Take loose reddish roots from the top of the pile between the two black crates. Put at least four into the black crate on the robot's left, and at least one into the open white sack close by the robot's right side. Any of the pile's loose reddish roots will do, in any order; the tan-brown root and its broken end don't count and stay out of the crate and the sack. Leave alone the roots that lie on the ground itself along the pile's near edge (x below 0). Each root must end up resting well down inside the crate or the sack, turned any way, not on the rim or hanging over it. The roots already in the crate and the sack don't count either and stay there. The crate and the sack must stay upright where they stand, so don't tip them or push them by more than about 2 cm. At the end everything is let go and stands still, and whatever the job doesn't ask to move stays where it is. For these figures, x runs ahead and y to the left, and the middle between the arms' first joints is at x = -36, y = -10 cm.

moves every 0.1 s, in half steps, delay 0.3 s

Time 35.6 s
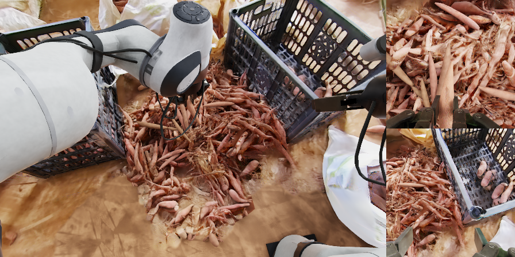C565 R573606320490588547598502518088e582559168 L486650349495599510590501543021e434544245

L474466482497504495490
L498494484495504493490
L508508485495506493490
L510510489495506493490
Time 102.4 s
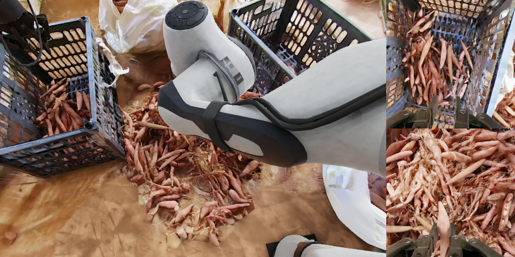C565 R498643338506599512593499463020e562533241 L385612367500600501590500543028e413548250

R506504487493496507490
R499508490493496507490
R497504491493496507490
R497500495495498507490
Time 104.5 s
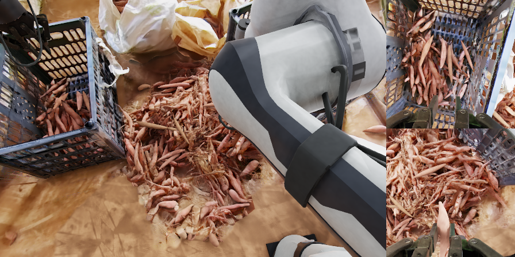C565 R528616324504599511597499478020e565536203 L385612367500600501590500543028e413548250

R576492465498482498490
R582496464499478496490
R593500459499474494490
R582502468501480494490
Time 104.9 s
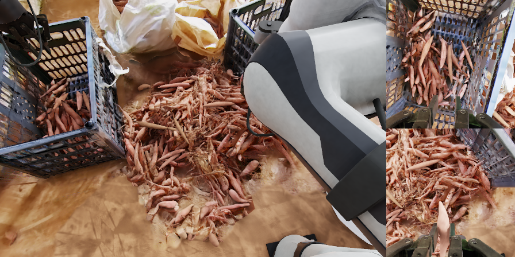C565 R538614320501600509599500488020e568538196 L385612367500600501590500543028e413548250

R586502466501478492490
R592502463499476490490
R603502459500472488490
R586502466500480488490
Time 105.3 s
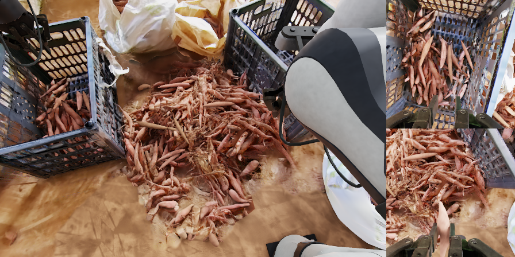C565 R547613316498600508600502500020e570541191 L385612367500600501590500543028e413548250

R588502467499478490490
R590502465500476488490
R601504460498472488490
R586502468499478490490
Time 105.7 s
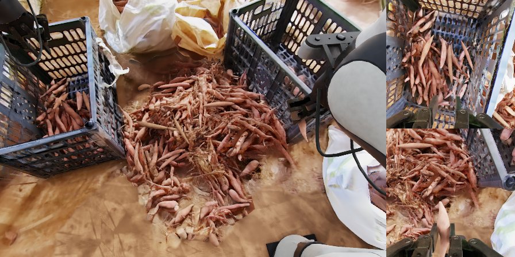C565 R559613311497600507599502513020e573544186 L385612367500600501590500543028e413548250

R588502467499478490490
R592502465500476488490
R603502461498472488490
R586502466498478488490
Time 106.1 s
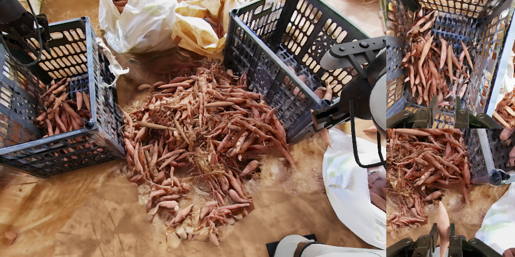C565 R569614306496600506596502527020e575546182 L385612367500600501590500543028e413548250

R590500465498480490490
R594500463498478488490
R605500461498476488490
R590500467500482488490
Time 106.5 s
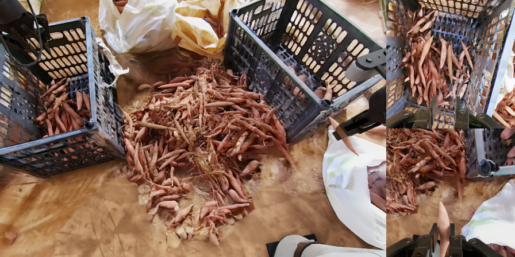C565 R580614302496600505592502540020e578548179 L385612367500600501590500543028e413548250

R592500465500482488490
R599500462498482488490
R609500458498480488490
R594498465498486488490
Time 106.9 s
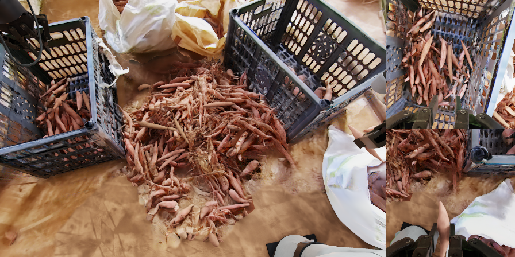C565 R591614298495600504586502551020e580551176 L385612367500600501590500543028e413548250

R598496464498486488490
R603492463496486487490
R613490458496484485490
R598490464496490487490
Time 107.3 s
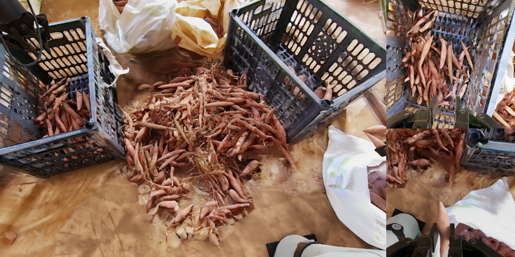C565 R601615293495600503580502560020e581553174 L385612367500600501590500543028e413548250

R601490462496492487490
R603490461496492487490
R614490456496490487490
R599490462496494487490
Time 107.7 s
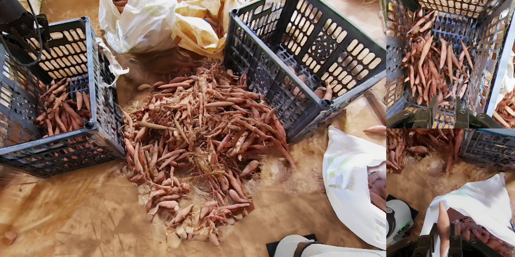C565 R612615289495600502574502568020e582554173 L385612367500600501590500543028e413548250

R601494462496498487490
R603500461496502487490
R614504456494504487490
R599504462494504487490
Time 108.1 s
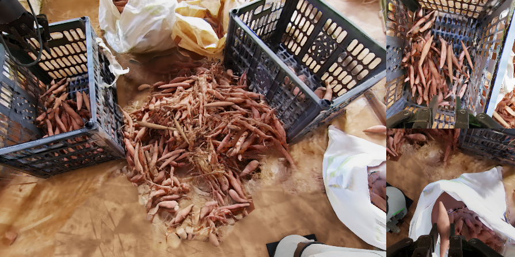C565 R623615284495600502569502572020e583554172 L385612367500600501590500543028e413548250

R596516464494506487490
R598530468494506485490
R604544467494504485490
R591538475494504485490
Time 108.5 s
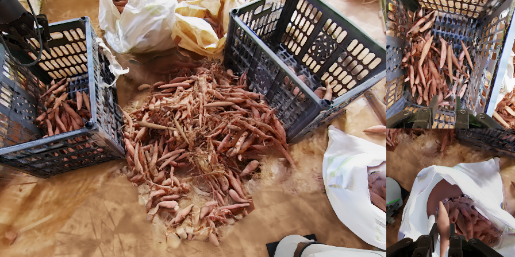C565 R633617279494600503569502573020e584555172 L385612367500600501590500543028e413548250

R578556477492504487490
R570570480490504484490
R568586480490504484490
R560572481490504484490
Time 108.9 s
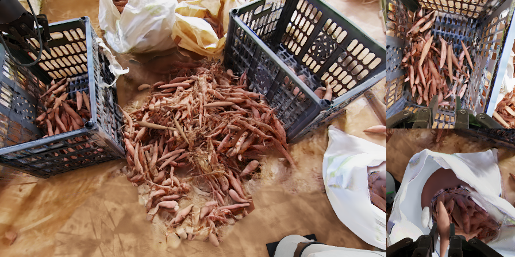C565 R642622276494600505569501573020e585556171 L385612367500600501590500543028e413548250

R551578483490504486490
R547580485490504486490
R543586486490504484490
R541576486490504484490
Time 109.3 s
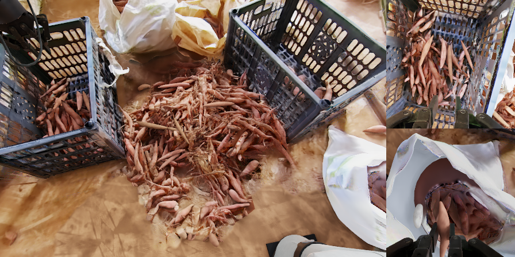C565 R647633275494600505569501572020e586556172 L385612367500600501590500543028e413548250

R537568485490504484490
R537556485490504484490
R537548485490504484490
R537542485490504486490
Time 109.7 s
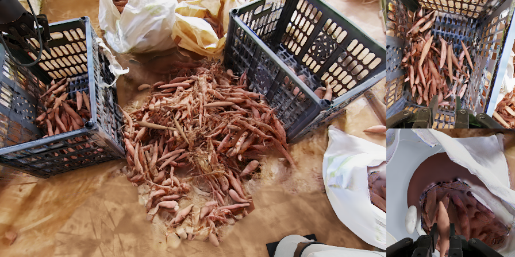C565 R648644275494600505569501572020e587554173 L385612367500600501590500543028e413548250

R537534485490504486490
R537530485490504486490
R536526487492504485490
R536526489492502485490
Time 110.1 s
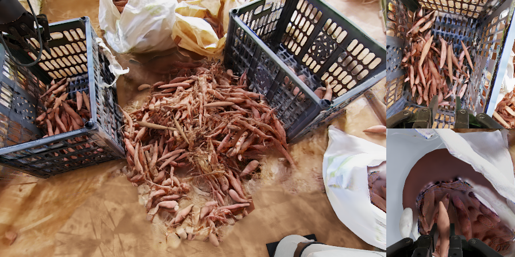C565 R648651274494600504569501572020e588553175 L385612367500600501590500543028e413548250

R534526489492502485490
R534524489492502487490
R534516489492502487490
R534512489490502486490
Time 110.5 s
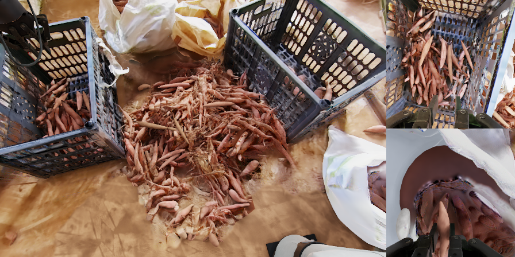C565 R648654274494600504569501572020e589552176 L385612367500600501590500543028e413548250

R534508491490502484490
R534506491490502484490
R534506491492502485490
R534504491492502485490
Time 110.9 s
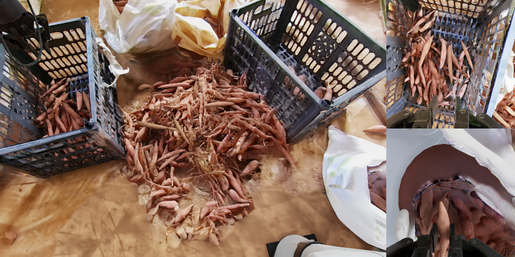C565 R648656274494600504570501572020e589552177 L385612367500600501590500543028e413548250

R527504492492504489490
R519502493493504493490
R513500496495504495490
R509496497
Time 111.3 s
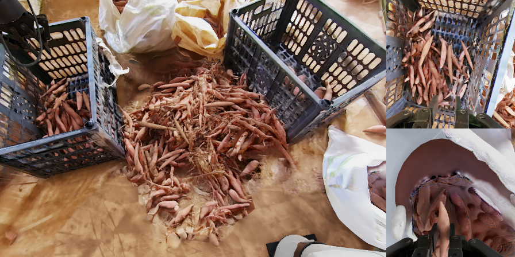C565 R650656273498600503569500572020e589551178 L385612367500600501590500543028e413548250

R506494499
R504494499
R502496498
hold
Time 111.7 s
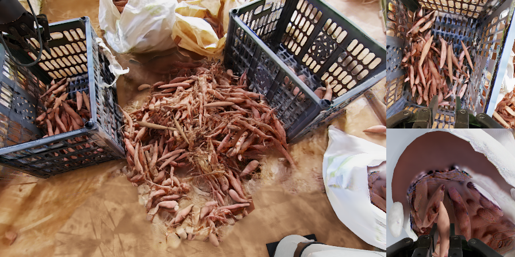C565 R652657273500600500570500571020e589549180 L385612367500600501590500543028e413548250

hold
R496498497
R496498499
R496500499
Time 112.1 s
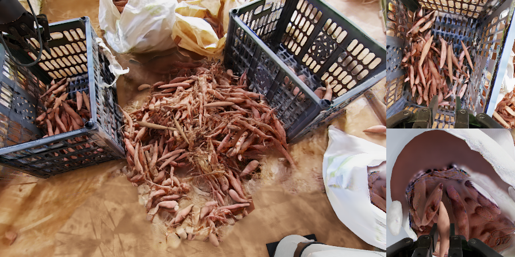C565 R653657273501600500571500571020e589549180 L385612367500600501590500543028e413548250

R496500499
R496498499
R496500499
R496500499
R496500499
R496500499
R496498499
R496504501
R498510502
R498516502
R499522504
R501526504
R505530507
R507532509
R507528509
R508528511
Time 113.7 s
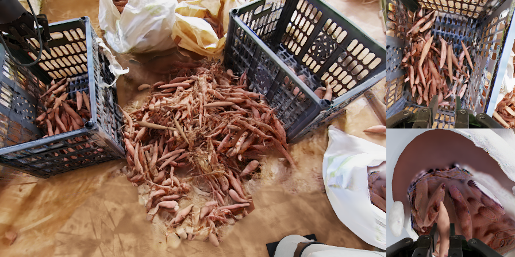C565 R652658272500600500571500570020e589549180 L385612367500600501590500543028e413548250

R508528511
R508530511
R509532509
R509532509e523488524
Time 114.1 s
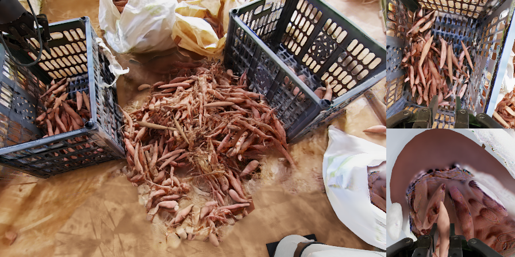C565 R652660272499600501571500570020e589549180 L385612367500600501590500543028e413548250

R509532509e523490522
R509530509
R508530511
R509530509
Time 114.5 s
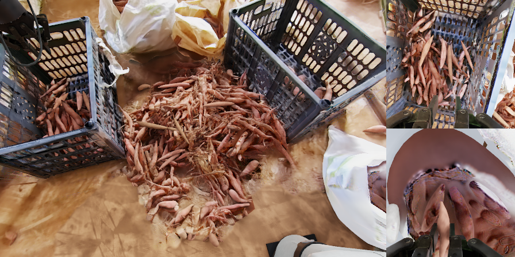C565 R652663272499600501571500571020e590548181 L385612367500600501590500543028e413548250

R509530509
R509532509
R507532509
R507532509
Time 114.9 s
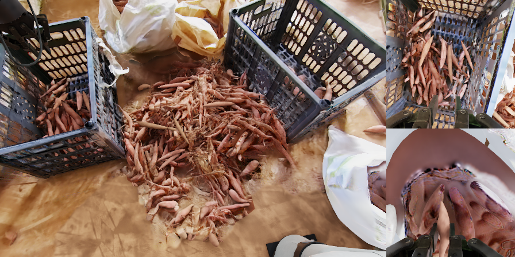C565 R652665272499600501570500571020e592549181 L385612367500600501590500543028e413548250

R507530507
R509530507
R509530507
R509530507
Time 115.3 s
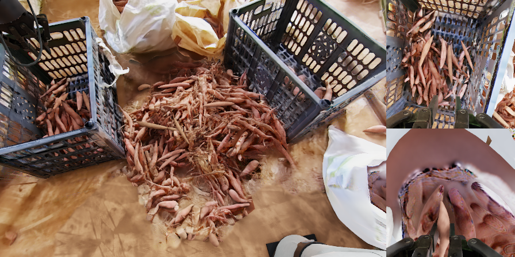C565 R652668272499600501570500572020e593548183 L385612367500600501590500543028e413548250

R500500500500500500490
hold
R500498500
hold
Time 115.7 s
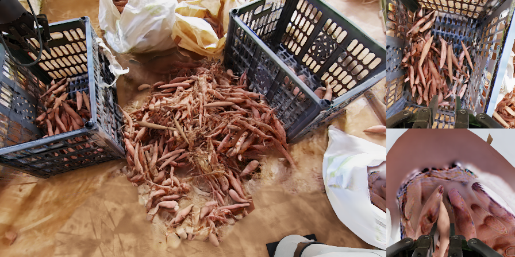C565 R652669272499600501570500572020e594547184 L385612367500600501590500543028e413548250

R500498500500500500514
R500498500500500500511
R500498500500500500511
hold
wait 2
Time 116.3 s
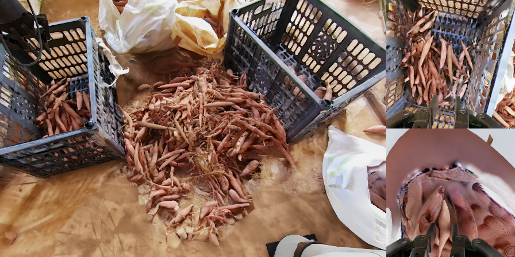C565 R652668272499600501569500572029e594548183 L385612367500600501590500543028e413548250

hold
hold
hold
hold
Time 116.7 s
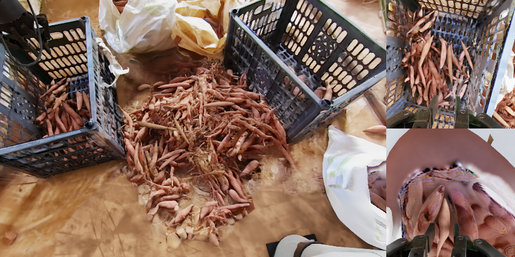C565 R652668272499600500569500572031e594548183 L385612367500600501590500543028e413548250

hold
R500482502
R500460502
R500428502
R497398504
R495370507
R491354507506498503500
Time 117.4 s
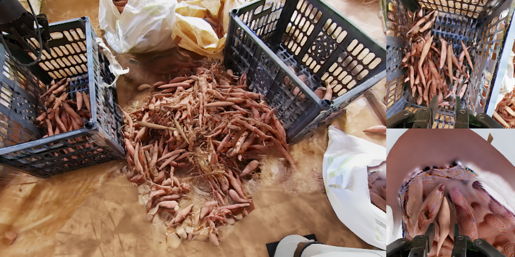C565 R652667271500600500570500572031e593548183 L385612367500600501590500543028e413548250

R489346506507498505500
R487344506507496505500
R487352506507496505500
R487360506505496505500
